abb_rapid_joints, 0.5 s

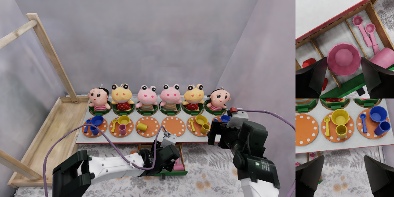R joints -16 48 56 -39 -10 -5, 263 -354 258, 86 -8 -50, -9 -100 0, 82. L joints -68 114 81 -19 -26 -31, 239 -125 73, 63 -34 -70, -48 -88 1, 70. Camera -68 -24 810, 70 -3 -71, -1 -100 3
T_ROB_R: MoveAbsJ [-16.0,47.6,56.5,-39.1,-9.6,-5.5], vmax, fine, tool0;
T_ROB_R: g_MoveTo 81.9;
T_ROB_L: MoveAbsJ [-68.1,113.8,81.0,-18.8,-26.5,-30.9], vmax, fine, tool0;
T_ROB_L: g_MoveTo 69.6;

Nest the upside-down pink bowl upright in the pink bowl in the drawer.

T_ROB_R: MoveAbsJ [-16.0,47.6,56.5,-39.0,-9.6,-5.5], vmax, fine, tool0;
T_ROB_R: g_MoveTo 82.2;
T_ROB_L: MoveAbsJ [-68.2,114.7,80.4,-17.8,-26.5,-31.3], vmax, fine, tool0;
T_ROB_L: g_MoveTo 28.8;
